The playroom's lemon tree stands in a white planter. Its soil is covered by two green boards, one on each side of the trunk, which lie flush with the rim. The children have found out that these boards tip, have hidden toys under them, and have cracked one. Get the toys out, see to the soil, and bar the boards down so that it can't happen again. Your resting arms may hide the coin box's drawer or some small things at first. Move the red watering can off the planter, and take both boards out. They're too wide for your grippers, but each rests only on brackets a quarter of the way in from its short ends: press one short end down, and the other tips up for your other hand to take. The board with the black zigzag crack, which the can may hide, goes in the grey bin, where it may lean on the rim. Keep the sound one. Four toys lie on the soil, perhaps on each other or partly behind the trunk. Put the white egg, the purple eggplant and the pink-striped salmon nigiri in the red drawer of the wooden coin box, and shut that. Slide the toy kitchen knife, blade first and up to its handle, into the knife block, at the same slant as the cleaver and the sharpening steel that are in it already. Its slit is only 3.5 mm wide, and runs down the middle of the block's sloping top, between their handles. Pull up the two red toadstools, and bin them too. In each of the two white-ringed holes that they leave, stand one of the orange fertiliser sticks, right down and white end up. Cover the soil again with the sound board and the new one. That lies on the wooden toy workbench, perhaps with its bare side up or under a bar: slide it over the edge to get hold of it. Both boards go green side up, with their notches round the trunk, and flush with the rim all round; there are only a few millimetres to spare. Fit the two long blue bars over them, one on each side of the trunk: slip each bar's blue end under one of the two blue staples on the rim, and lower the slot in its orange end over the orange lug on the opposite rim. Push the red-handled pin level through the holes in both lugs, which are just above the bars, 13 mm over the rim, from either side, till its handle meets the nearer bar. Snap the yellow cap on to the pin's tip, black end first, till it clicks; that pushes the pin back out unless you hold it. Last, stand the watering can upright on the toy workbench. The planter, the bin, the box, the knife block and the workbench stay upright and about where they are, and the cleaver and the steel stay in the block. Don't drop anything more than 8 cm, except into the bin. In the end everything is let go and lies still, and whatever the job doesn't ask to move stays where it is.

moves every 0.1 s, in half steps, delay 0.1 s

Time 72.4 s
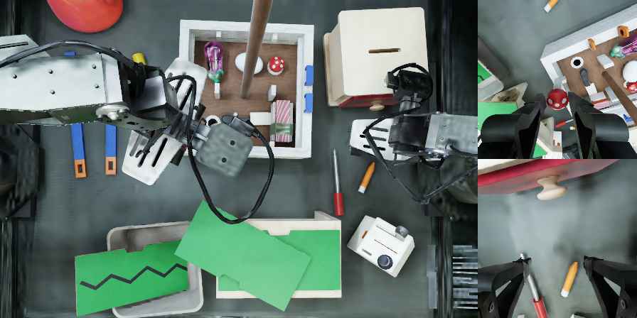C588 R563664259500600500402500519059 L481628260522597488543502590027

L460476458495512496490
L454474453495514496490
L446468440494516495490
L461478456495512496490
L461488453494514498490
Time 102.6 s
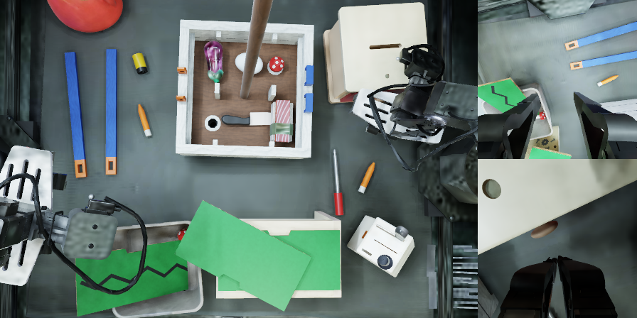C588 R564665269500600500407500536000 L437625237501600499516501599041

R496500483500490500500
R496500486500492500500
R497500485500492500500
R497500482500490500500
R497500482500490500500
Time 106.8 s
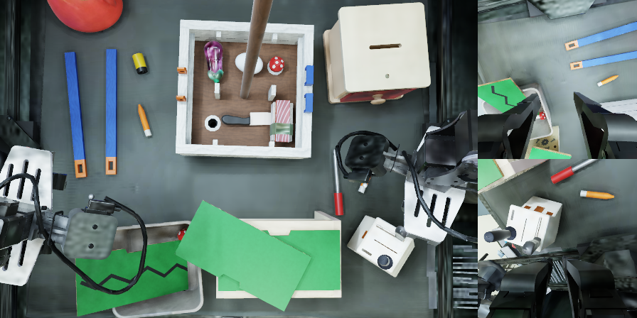C588 R568630233521590462462471412011 L437625237501600499516501599041

R510504469475462508500
R510502469474462509500
R512502471474462509500
R513502469474462509500
R513502469474464509500
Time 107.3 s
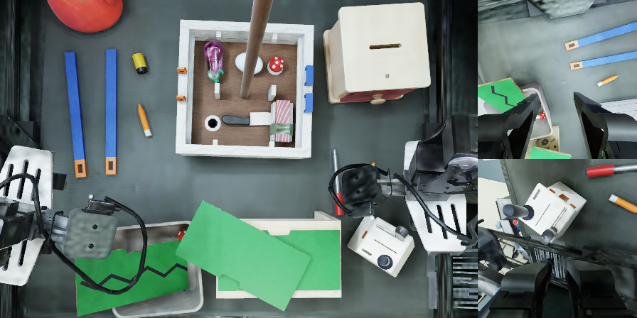C588 R570630227526585454492454412011 L437625237501600499516501599041

R512500471472464511500
R512498471471466512500
R512498471471466512500
R512500471473466513500
R510498469471466515500
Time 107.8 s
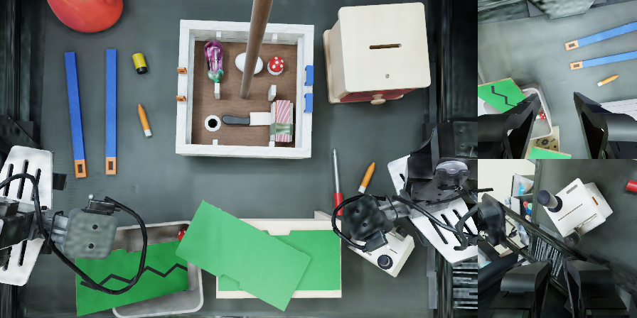C588 R572629222531579446521439423011 L437625237501600499516501599041

R510498469470466514500
R511496472469468515500
R511496472469468515500
R511496472469470515500
R512496471469470515500
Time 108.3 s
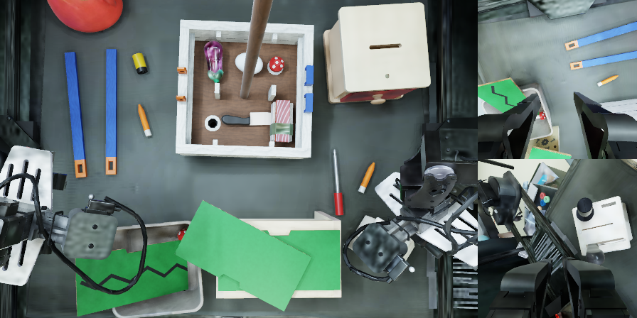C588 R574628217535571439547431446011 L437625237501600499516501599041

R511494472469472518500
R511494472467472520500
R509492474467472520500
R511492472466472518500
R509492471466474518500
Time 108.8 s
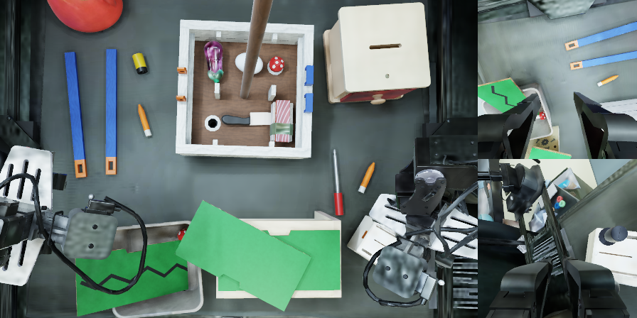C588 R575627213539563433568431475011 L437625237501600499516501599041

R509492474466474518500
R509492474467476520500
R509492474466476521500
R509490474466476521500
R508490475465478520500
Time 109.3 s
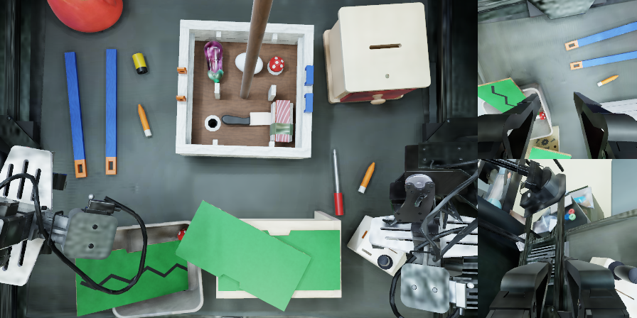C588 R576626209542555428582443505011 L437625237501600499516501599041

R509488474465480520500
R508490475465480523500
R508488475465482523500
R508488475465482523500
R505488478467484520500
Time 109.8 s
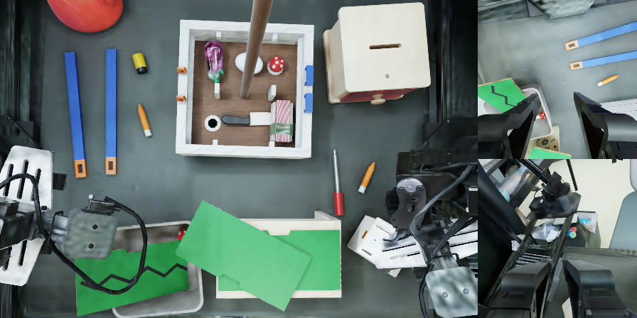C588 R577624204545545423588465531011 L437625237501600499516501599041

R507490480470486516500
R506490484474490515500
R506492484477492512500
R506494487481494510500
R506494487484494507500
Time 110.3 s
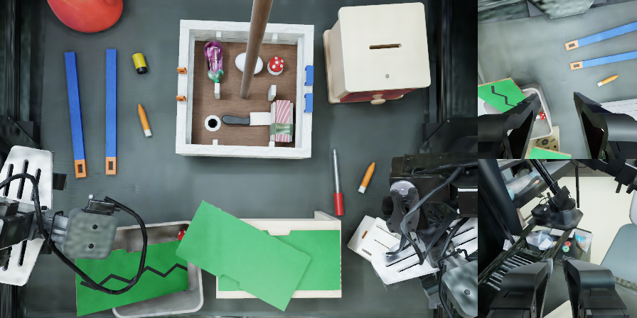C588 R577623202546538420589485544011 L437625237501600499516501599041

R506496490485496505500
R505498491486496504500
R507500492489496504500
R504502493490498502500
R507504492492498501500
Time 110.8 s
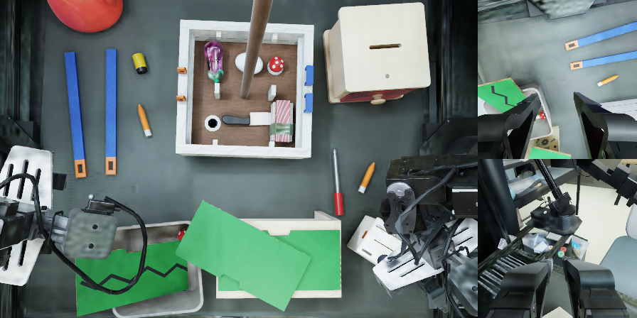C588 R577623200547534419588495548011 L437625237501600499516501599041

R505508494492498501500
R505510494493498499500
R507510495
R504510495
R504510495
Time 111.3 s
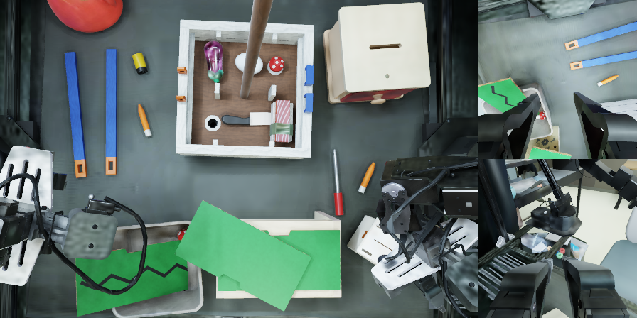C588 R577625200547533418587498550011 L437625237501600499516501599041

R505512497
R505512497
R505508497
R505504497
R507500498
